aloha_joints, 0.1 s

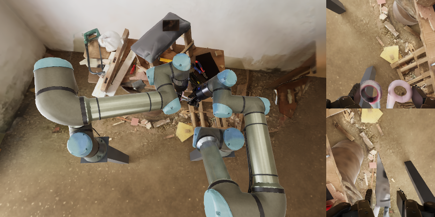R joints 83 -134 139 -99 -68 -81, 237 -196 208, 10 36 -93, -97 25 -1, 38. L joints 15 -76 95 -113 -95 41, 266 -143 206, -5 -9 -99, 90 -43 0, 75. Camera -152 -13 1092, 36 -2 -93, -4 -100 1
[0.268, -1.325, 1.651, -1.980, -1.651, 0.718, 0.85, 1.449, -2.334, 2.427, -1.732, -1.194, -1.417, 0.44]

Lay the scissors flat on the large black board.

[0.266, -1.328, 1.647, -1.976, -1.650, 0.716, 0.39, 1.449, -2.334, 2.427, -1.732, -1.194, -1.417, 0.44]
